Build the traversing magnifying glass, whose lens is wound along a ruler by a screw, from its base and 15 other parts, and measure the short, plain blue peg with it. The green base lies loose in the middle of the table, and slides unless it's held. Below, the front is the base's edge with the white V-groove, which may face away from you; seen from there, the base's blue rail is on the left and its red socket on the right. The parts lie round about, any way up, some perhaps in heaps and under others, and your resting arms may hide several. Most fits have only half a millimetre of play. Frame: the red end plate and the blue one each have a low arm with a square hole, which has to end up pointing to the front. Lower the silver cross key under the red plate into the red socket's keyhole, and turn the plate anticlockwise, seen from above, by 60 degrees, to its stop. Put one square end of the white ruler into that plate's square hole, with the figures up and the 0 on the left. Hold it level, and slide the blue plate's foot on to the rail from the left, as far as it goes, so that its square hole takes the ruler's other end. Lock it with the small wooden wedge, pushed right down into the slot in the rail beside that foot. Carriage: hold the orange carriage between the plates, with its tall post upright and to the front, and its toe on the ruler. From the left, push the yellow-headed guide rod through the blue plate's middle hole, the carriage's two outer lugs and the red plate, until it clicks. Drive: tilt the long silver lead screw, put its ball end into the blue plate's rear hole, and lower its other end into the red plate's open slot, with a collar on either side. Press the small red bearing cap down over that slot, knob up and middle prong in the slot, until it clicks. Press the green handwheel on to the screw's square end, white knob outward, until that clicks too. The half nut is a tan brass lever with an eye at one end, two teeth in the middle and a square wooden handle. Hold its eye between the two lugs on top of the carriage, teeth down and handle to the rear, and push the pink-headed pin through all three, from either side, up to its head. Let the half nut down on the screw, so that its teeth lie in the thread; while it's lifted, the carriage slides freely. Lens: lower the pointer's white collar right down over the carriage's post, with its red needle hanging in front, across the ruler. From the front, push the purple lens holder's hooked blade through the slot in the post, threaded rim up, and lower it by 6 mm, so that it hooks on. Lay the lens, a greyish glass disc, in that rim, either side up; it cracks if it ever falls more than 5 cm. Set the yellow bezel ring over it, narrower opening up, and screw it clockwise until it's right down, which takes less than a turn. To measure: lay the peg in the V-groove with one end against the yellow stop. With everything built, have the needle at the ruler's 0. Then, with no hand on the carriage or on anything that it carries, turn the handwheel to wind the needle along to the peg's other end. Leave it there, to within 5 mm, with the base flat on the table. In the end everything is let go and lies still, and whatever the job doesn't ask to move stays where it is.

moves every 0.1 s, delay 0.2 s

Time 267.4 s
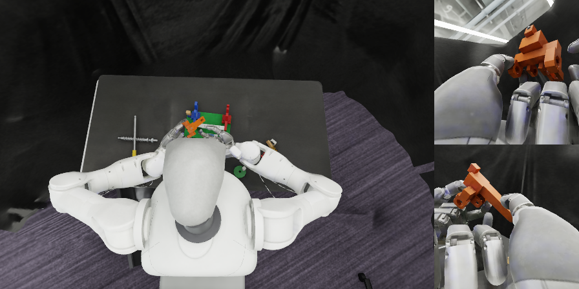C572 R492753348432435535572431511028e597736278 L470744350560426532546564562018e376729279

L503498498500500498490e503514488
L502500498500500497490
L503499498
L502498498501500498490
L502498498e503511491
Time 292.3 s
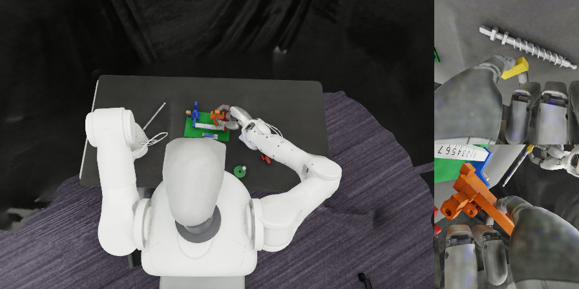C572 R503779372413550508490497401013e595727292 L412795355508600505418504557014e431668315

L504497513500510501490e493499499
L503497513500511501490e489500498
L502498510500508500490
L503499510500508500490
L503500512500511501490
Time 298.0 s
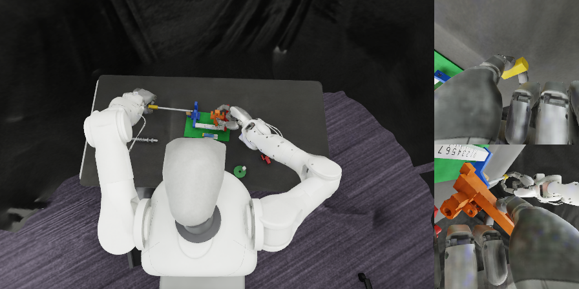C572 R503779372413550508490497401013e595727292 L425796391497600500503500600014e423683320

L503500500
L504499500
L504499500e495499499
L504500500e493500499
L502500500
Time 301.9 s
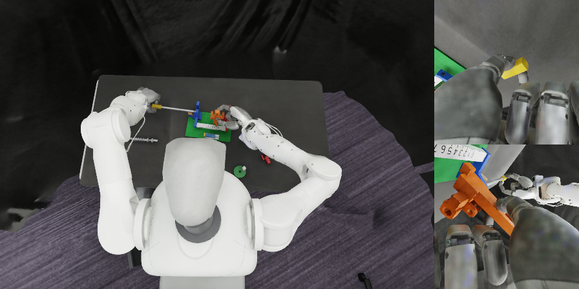C572 R503779372413550508490497401013e595727292 L429796392498600499507501600014e421684320

hold
L501500501
L500501501
L500502501
L502501500
L503500499
L503500499
L503499500
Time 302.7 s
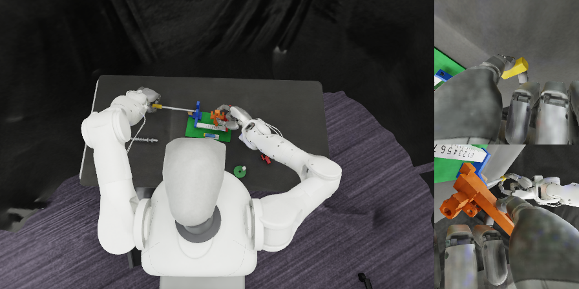C572 R503779372413550508490497401013e595727292 L430796392498600499507501600014e421684320

L503499500
L503499499
L502500500
hold
hold
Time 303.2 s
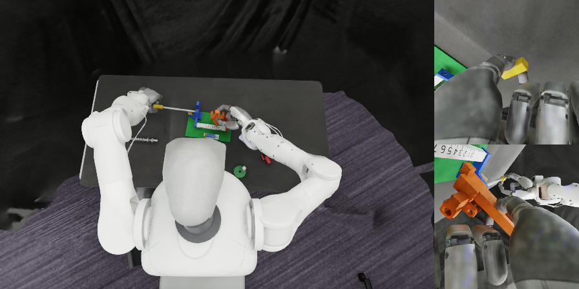C572 R503779372413550508490497401013e595727292 L431796392498600499507501600014e422683320

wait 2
L507500499
L513500499
L510499500
L509499499
L510500499
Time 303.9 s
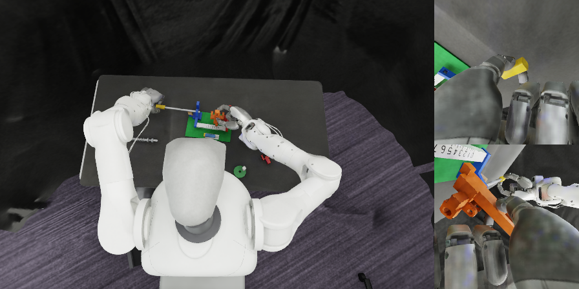C572 R503779372413550508490497401013e595727292 L434796391498600499507501600014e423683320

L509500499
R502502500501501500490 L509500499
R503503500503502500490 L509499500e496500499
R504503500503502500490 L508499500e495500499
R503502500502501500490 L505500499
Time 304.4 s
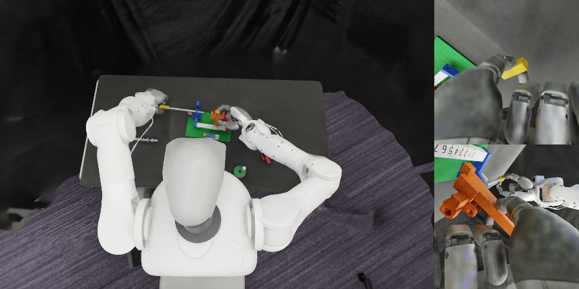C572 R504779372414549509489498401013e596727292 L439796390498600499507501600014e425682320

R502503500 L506500499
R502503500502501500490 L506500500
R501503500 L506500500
R500503500 L505500499
R501502500 L504500499e495501499
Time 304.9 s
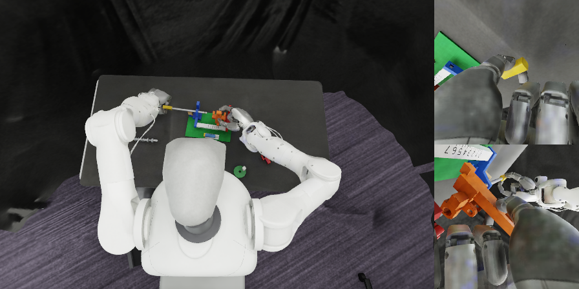C572 R505780372414549513486502401013e596728291 L443796390498600499507501600014e425682320

R501502500 L504500500e493501499
R501502500501500500490 L502500500
L502500500
R500502500 L502500500
R500502500 L503500499
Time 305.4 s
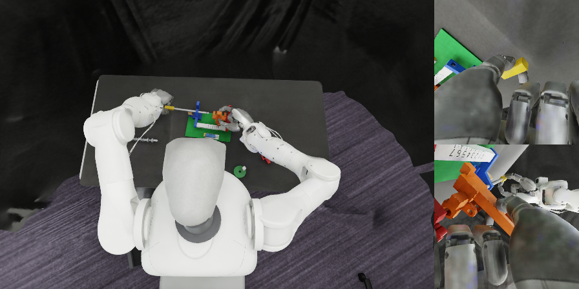C572 R505782372414549513486503401013e595729291 L445796390498600499507501600014e424682320

R499502500 L503500499
R500502500 L503500500
R500502499 L503500500
L503500500e495501499
R500502500 L503500500e494502499
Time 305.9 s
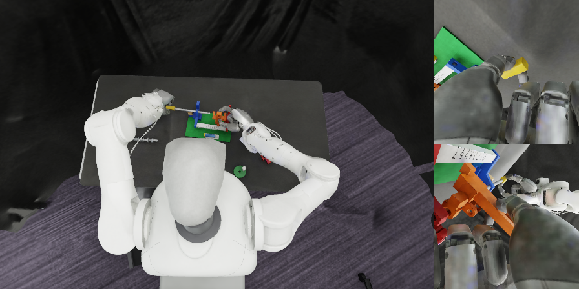C572 R505782372414549513486503401013e595729291 L446796390498600499507501600014e424682320

R500502500 L502500500
R500502500 L503500499
hold
hold
hold
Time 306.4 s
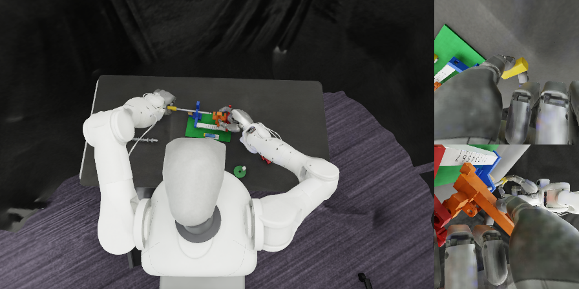C572 R505783372414549513486503401013e595729291 L448796389498600499507501600014e423683320

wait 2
R498500500
R496500500
R496500500501500500490
R497500500
R497500500
R497500500
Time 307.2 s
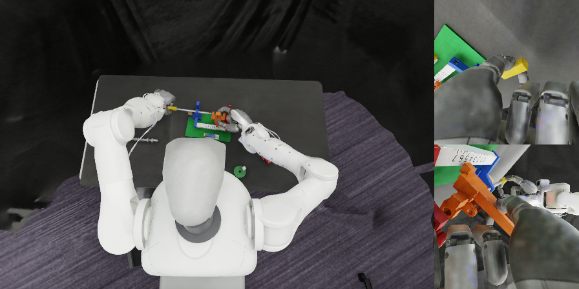C572 R504783372414549514486504401013e594730292 L448796389498600499507501600014e423683320

R497500501
R497500501
R497500500
R498500500
R497500500
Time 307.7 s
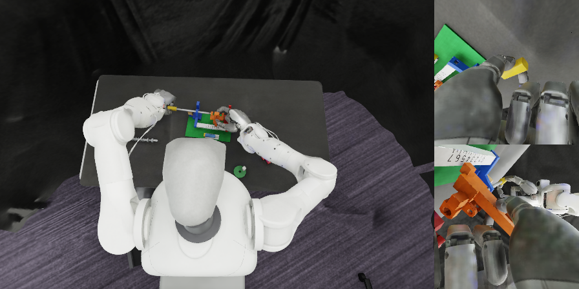C572 R503783372414549514486504401013e593730292 L448796389498600499507501600014e423683320

R497500500
R497500500
R497500500
R497500500
R497500500
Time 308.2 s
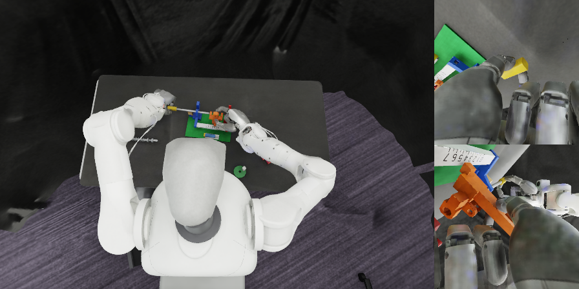C572 R501783372414549514486504401013e593731293 L448796389498600499507501600014e423683320

hold
hold
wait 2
R496500500
R491500500500499500490
R490500500
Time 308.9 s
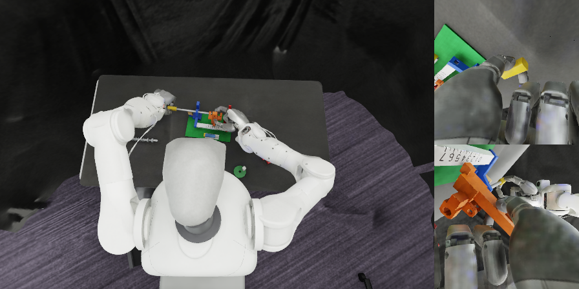C572 R500783372414549514486504401013e592731293 L448796389498600499507501600014e423683320

R490500500
R494500500
R494500500
R493500501
R493500501
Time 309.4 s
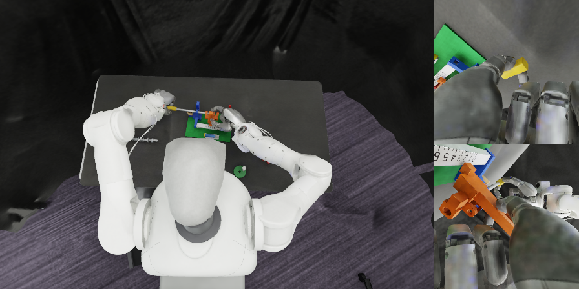C572 R496783373414549513487504401013e590732295 L448796389498600499507501600014e423683320

R494500500
R494500500
R494500500
R495500500
R496500500
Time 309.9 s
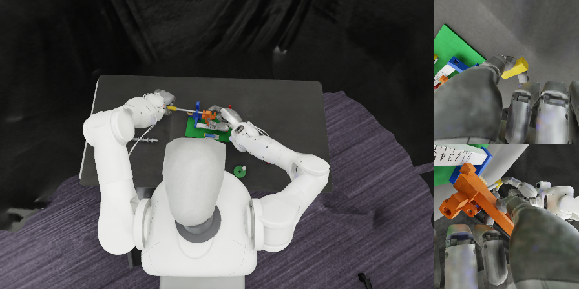C572 R493783373414549513487504401013e588733296 L448796389498600499507501600014e423683320

R496500500
R496500500
R496500500
R497500500
R497500500
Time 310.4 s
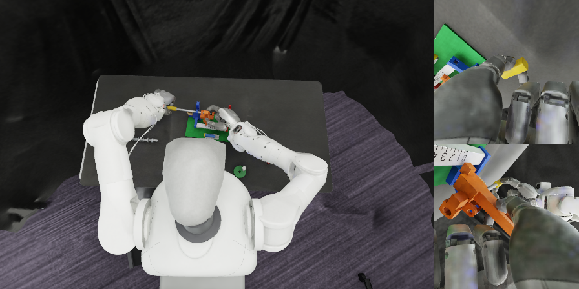C572 R491783374414549513487504401013e587733297 L448796389498600499507501600014e423683320

R496500500
R496500500
R497500500
R497500500
R496500500
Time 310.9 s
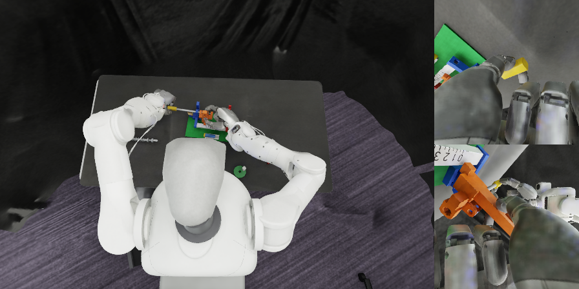C572 R489783374414549513487504401013e586734298 L448796389498600499507501600014e423683320

R496500500
R497500500
hold
hold
hold
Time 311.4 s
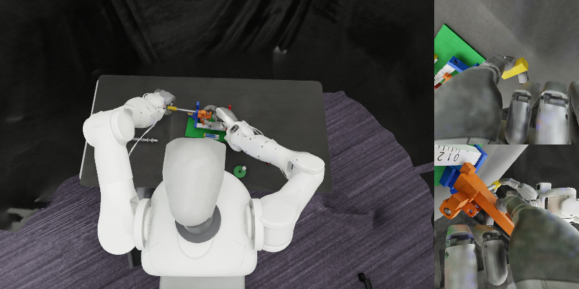C572 R487783374414549513487504401013e585734298 L448796389498600499507501600014e424683320

hold
L505501500498500500490
L511501499495500500490
L513501498494500500490
L513501499495500500490
L513501499497500500490
L513500498
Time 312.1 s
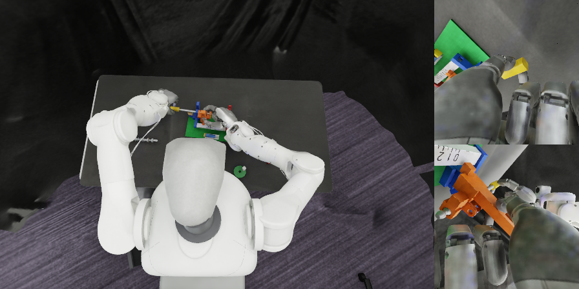C572 R487783374414549513487504401013e585734298 L452796389497600493506507600014e426683320

L513500498e497503500
L513500499e496504500
L507501499
L506500499
L509500499
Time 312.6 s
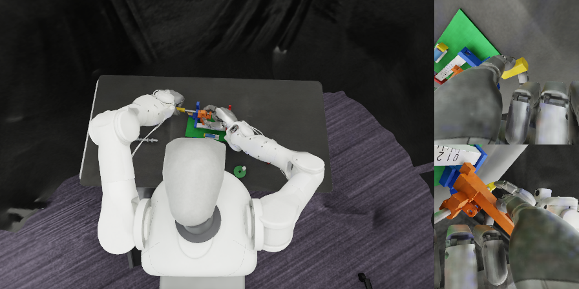C572 R487783374414549513487504401013e585734298 L458796388497600491506509599014e426685321

L509500499
L507500499e496504500
L507500499e495505500
L507501499
L506501500
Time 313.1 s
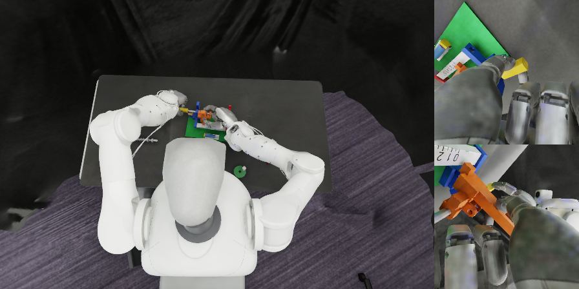C572 R487783374414549513487504401013e585734298 L462796387497600491506509599014e427685321

L505500499
L505500499
L506500499
L505500499e495505500
L504500500e493505500
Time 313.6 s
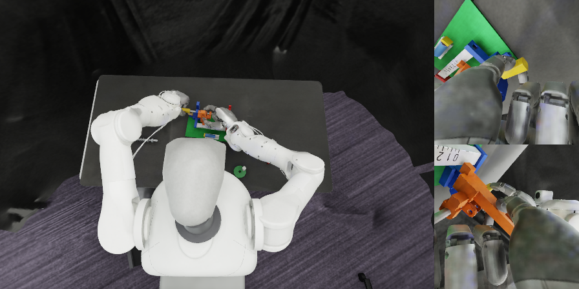C572 R487783374414549513487504401013e585734298 L465796387497600491506509599014e427686321

L504501500
L503500500
L503500499
L504500499
L504500499
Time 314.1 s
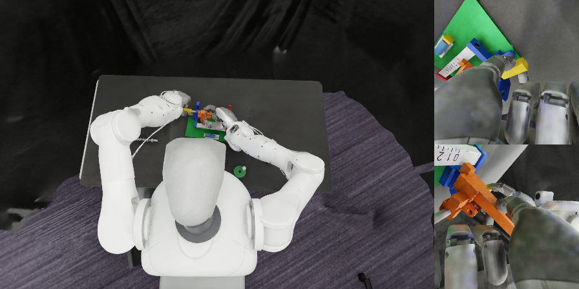C572 R487783374414549513487504401013e585734298 L466796387497600491506509599014e426687321

L504500500
L505500500e496505500
L505500499e495505500
L503501499
L503500500
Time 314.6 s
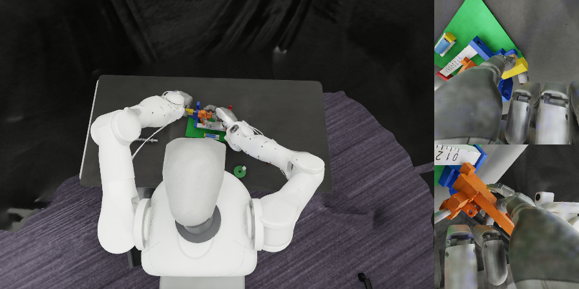C572 R487783374414549513487504401013e585734298 L468796386497600491506509599014e426688321

L502500500
L502500499
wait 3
L503501500502500499490
L504501499505500499490
L504500499506500499490
L500500500500500500490
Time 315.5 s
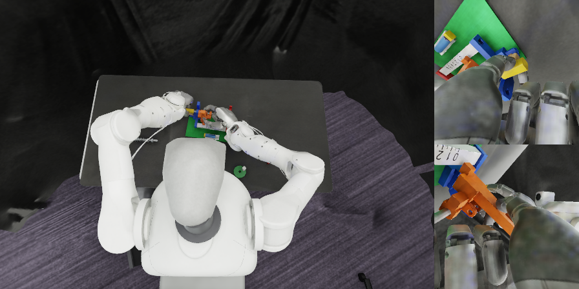C572 R487783374414549513487504401013e585734298 L469796386497600492506508599014e425688321

L500500500500500500490
L502501500503500500490
hold
hold
hold
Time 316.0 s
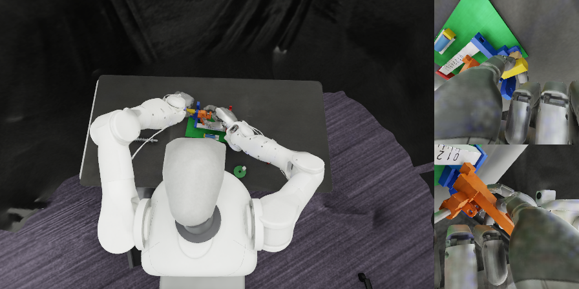C572 R487783374414549513487504401013e585734298 L470796386498600496506504600014e425688321

L501500500502500500490
L502500500504500500490
L503500500504500499490
hold
L501500499
L503500499
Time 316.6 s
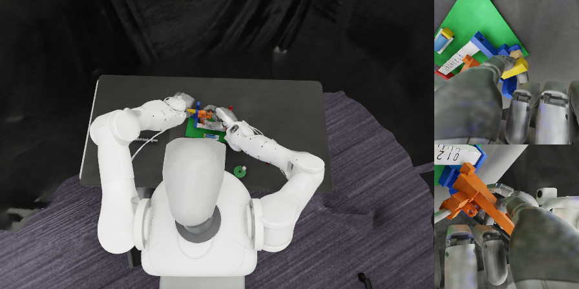C572 R487783374414549513487504401013e585734298 L471796386499600500506500600014e425688321

L504500500
L502500500
L502500499
L503500499
L504500499
